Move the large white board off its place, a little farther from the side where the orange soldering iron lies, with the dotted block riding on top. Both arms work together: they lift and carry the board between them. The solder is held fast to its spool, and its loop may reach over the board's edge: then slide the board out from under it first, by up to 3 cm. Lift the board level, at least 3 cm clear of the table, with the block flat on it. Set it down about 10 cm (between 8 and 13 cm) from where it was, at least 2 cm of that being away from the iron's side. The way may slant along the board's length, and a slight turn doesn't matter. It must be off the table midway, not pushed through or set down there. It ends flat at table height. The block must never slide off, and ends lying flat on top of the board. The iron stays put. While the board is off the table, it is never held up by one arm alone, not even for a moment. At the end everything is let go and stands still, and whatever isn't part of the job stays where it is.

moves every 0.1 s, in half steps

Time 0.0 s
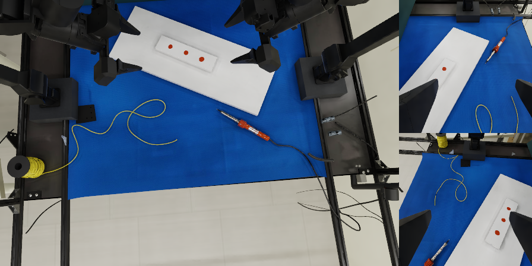C579 R518631326424565489486499599086 L467635323575566507509500400086

R514520501499504494500 L488518517501504506500
R528540501498508486500 L476536536503508512500
R544562503498512478500 L464560558504512521500
R552574504497516474500 L454570570503514525500
R556582504497518472500 L452574573503516526500
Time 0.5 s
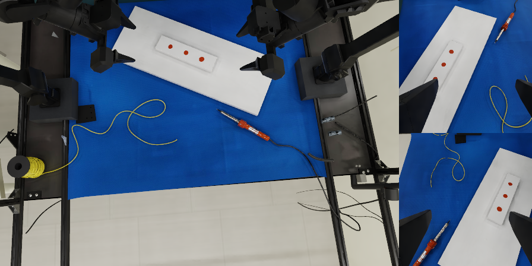C579 R526642327433574494493501600086 L461645333566575503502501400086

R556580504497518474500 L452576573503516526500
R556580504497516474500 L452576573503516526500
R558580504495516471500 L452576573503514528500
R558580502495518471500 L452574573505514527500
R558578502497518474500 L452574573505516527500
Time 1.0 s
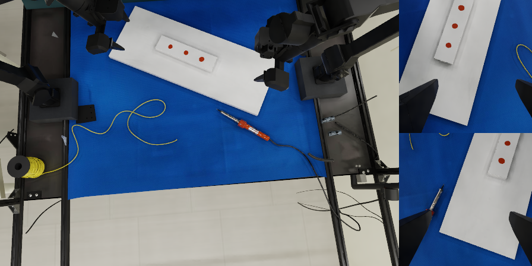C579 R541661328453588501509504600086 L448664352547588497489502401086

R558580504497516474500 L450576575503516526500
R558580504497516472500 L452576575503516526500
R556580502495518471500 L452574575505516527500
R556578502495518471500 L452574575505516527500
R558580502495516471500 L452574577505516527500
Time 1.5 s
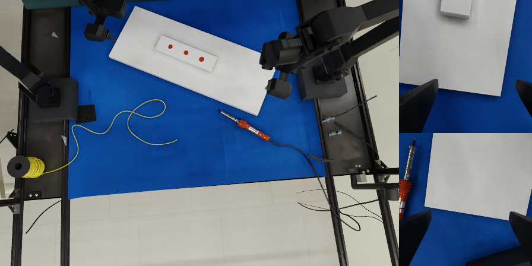C579 R556681329476597504525502597086 L436683370525597494474500403086

R556578502497516474500 L450574577505516527500
R548568501496514477500 L459562566504514523500
R540558500496512481500 L466552555504512519500
R528540501498508486500 L476536538503508512500
R520526500499506490500 L483524526501504510500
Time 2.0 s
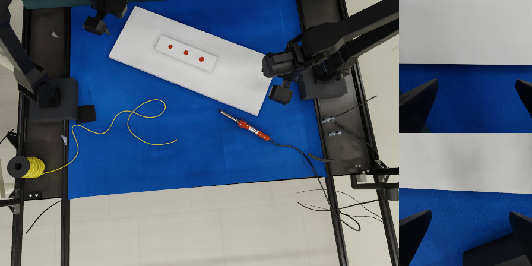C579 R567696329495600504535498593086 L426698384507600494463497407086

R508512499 L493510513
L498504504
hold
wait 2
R490514495 L506508503502502500500
R481530492500504502500 L512518505
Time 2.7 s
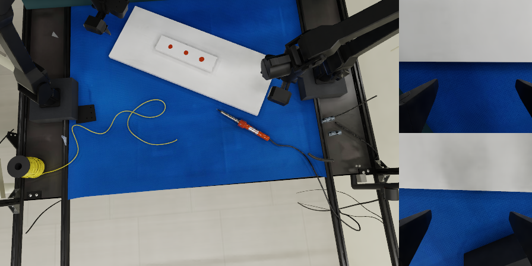C579 R567700329497600504537498593086 L426701386505600495462497408086

R483540494 L512528503
R490538499 L506534499
R496532504 L504532496
R498526504 L504526498
R496518502 L504518498
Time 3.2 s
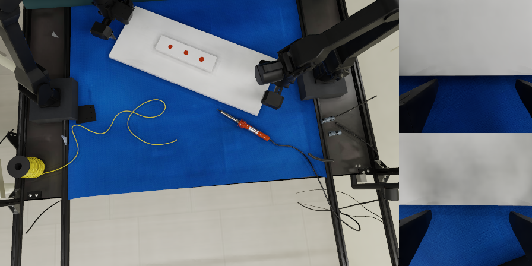C579 R565708329496600504539498592086 L428708385505600495462497408086

R496512502 L504512498
R496508504 L506508499
R496504504 L506504499
R485498504500500502500 L513500495498504496500
R477492504501500508500 L521496494499504492500
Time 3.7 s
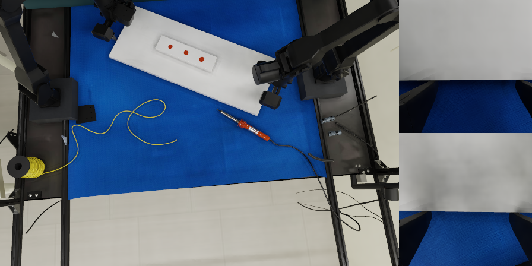C579 R564709329497600503538498592086 L428709385504600495461497408086

R482494502501500506500 L517496496499502494500
R488496501 L511498495
R488494501 L510498499
R488496503 L510498497
R488496503 L511498495
R488496503 L510498497
R488496501 L510498497
R488496501 L510498497
R484492502501502508500 L515494496500504496500
R475488503501502510500 L521492496501506492500
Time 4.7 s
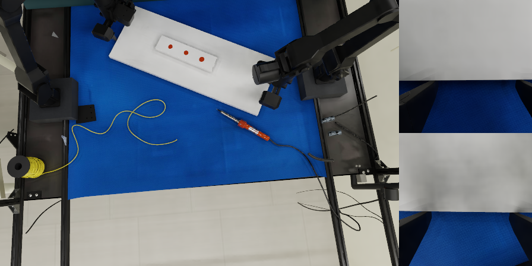C579 R564709329497600503538498592086 L428709385504600495461497408086

R473484505503502510500 L523490494499504492500
R472480503503502512500 L523486492497504492500
R474468503503502512500 L523472492499504492500
R475456503501500510500 L523460492499504492500
R477446504501500508500 L521452494499504492500
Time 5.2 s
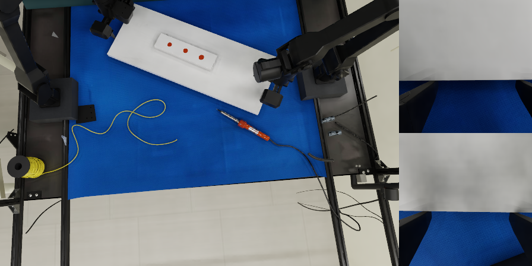C579 R564704329497600503538498592086 L428705385504600495461497408086

R479444504503502508500 L521448494499504492500
R477450504503502510500 L521452492499504494500
R479458504503500510500 L521460494499502494500
R479472506503500508500 L521476494499502492500
R479484506503502508500 L521488492499504492500
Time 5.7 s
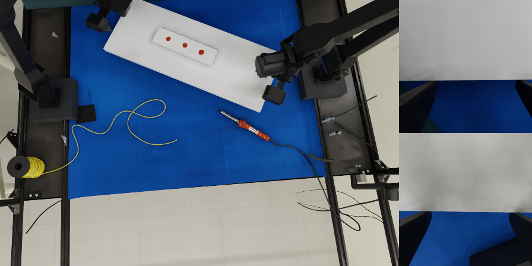C579 R563697329497600503539498592086 L428697386503600495461497408086

R479488504501502510500 L521492492499504492500
R479490504503500510500 L521492494499502492500
R479490504503500508500 L521492492499504494500
R479490504503502508500 L521492492499504492500
R477488504503502510500 L521492492499504492500
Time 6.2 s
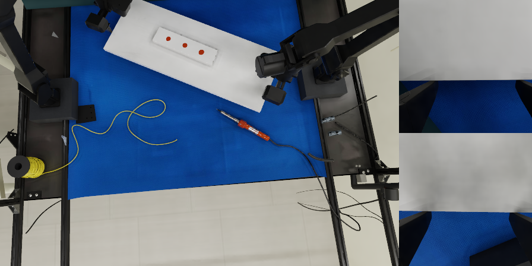C579 R563697329497600503539498592086 L428697386504600495461497408086

R479488504503500510500 L521492492499504492500
R479490506503500508500 L521492492499502492500
R479490506501500508500 L519492494499502494500
R479490504501500510500 L521494492499504494500
R479488504503502510500 L521492494499504492500
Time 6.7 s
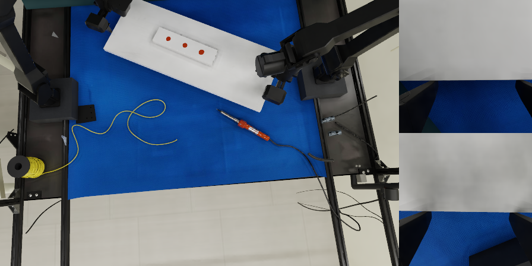C579 R564697329497600503539499592086 L428697386503600495461497408086

R479488504503502508500 L521492494499504492500
R477488504503500508500 L521494492499504492500
R479490504503500510500 L521494492499502492500
R479490504501502510500 L521494492499502494500
R479490506503502508500 L521492492499504494500
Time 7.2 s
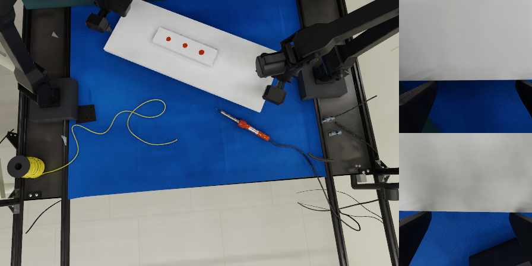C579 R564697329497600503539498592086 L428697386503600495461497408086

R477488506503500508500 L521492494499504492500
R479488504503500510500 L521492494499504492500
R479490504503502510500 L521492492499504492500
R479490504503502508500 L523492492499504492500
R479488504501500508500 L521494492499502492500
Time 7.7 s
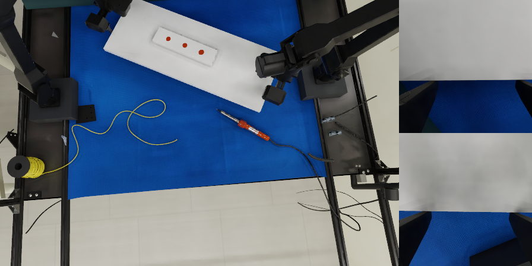C579 R563697329497600503539498592086 L428697386503600495461497408086

R479488504501500510500 L521492494499504492500
R479490506503500508500 L521492492499504492500
R479490506503502508500 L523492494499504492500
R477488504503502510500 L521492492499502494500
R475488511503500510500 L515492494499502494500
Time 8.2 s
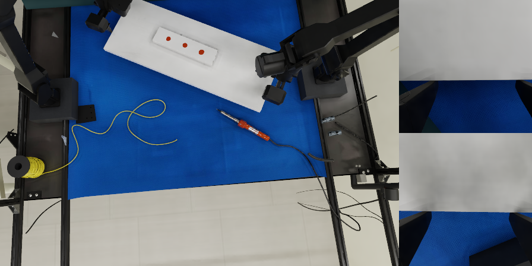C579 R563697329497600503539498592086 L428697386503600495461497408086

R474490521503498510500 L509494493499500492500
R464488538503494510500 L494494495499498492500
R460488550503492508500 L486492497499496492500
R455486562503488508500 L480492498501492492500
R451486567503488510500 L476494499501490492500
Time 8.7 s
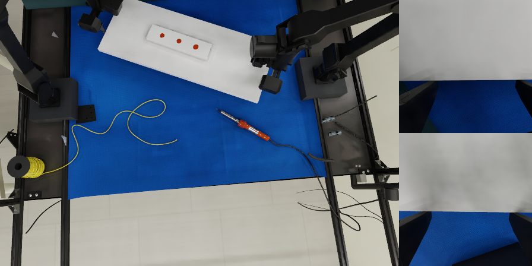C579 R560697337497600502533499594086 L421697386504600495467497406086

R448486569503488510500 L476494499499490492500
R448486571503486510500 L474492501499490492500
R449494567503486510500 L478498500501492492500
R451500563503488510500 L482506500501492492500
R454510551503490510500 L490518501501494492500
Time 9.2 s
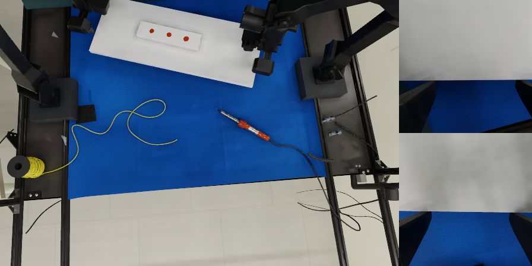C579 R553699354498600501522499598086 L410699386504600495478496403086

R457518542503492512500 L496526502501496492500
R463524530503494512500 L506528501501498492500
R465522522503496510500 L508530501501500494500
R472516513503498508500 L512522501501502494500
R479510506501500508500 L514516501503502494500
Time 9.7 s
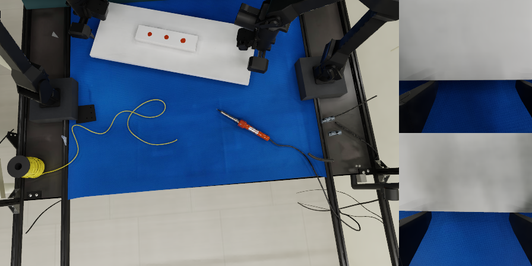C579 R551707358497600501519500598086 L407707386504600496481497402086

R486504502501500506500 L512510501500502496500
R490502503500500504500 L510506501500502496500
R492500501500500504500 L506502503502500498500
R498504502500500502500 L502504500
R494500501 L504500500
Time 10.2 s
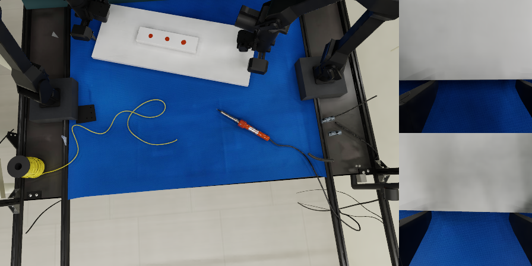C579 R552709358497600501519500598086 L407709386505600496481497402086

R492496501 L508498501
R492496501 L508496501
R492498503 L508498501
R492496503 L508498501
R492496501 L508496501
R492496501 L508496501
R492496503 L508496501
R500500500500500500500 L502498500500500500500
R506502499500500498500 L496498502500500502500
R508498497 L492496503
R512494497 L492492503
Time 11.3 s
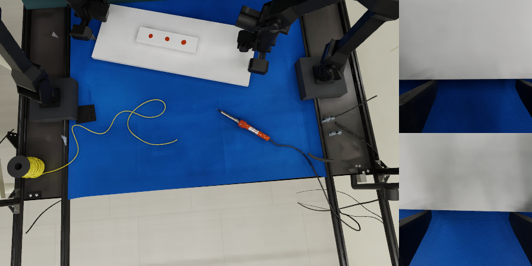C579 R552709358496600500519500598086 L407708386506600496481497402086

R514472498 L490470503
R514452498 L487450505
R508434499 L492434503
R506428499 L494428503
R502454500 L498454502
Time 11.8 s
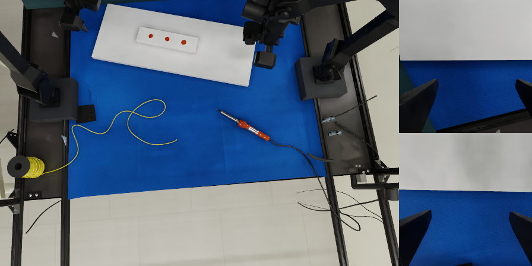C579 R554697357496600500519500598086 L405697387506600496481497402086

R500484500 L500484500
hold
hold
hold
hold
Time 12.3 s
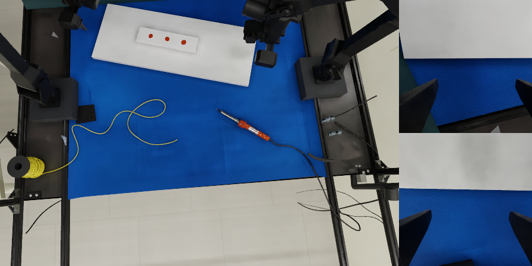C579 R554695357496600500519500598086 L404694387506600496481497402086

hold
hold
hold
hold
hold
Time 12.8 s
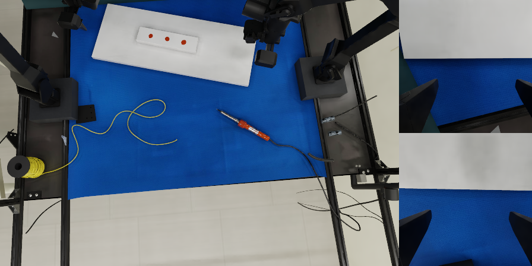C579 R554695357496600500519500598086 L405694387506600496481497402086

hold
hold
hold
hold
hold
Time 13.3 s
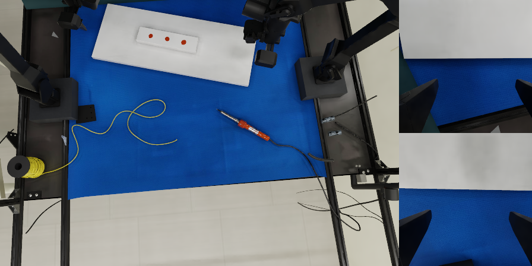C579 R554695357496600500519500598086 L405695387506600496481497402086

done
